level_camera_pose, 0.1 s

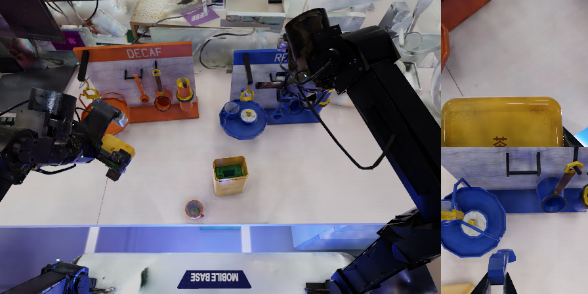R 160 449 389, -3 87 50, 100 0 6, 9. L -229 518 272, 23 87 43, 86 3 -51, 83. Camera 716, 2 88 48, 100 -2 0
R540612347497587550600500506009 L443629318523587543586503449083

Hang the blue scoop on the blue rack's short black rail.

R545618360497584554600500506000 L443630318523587543586503449068
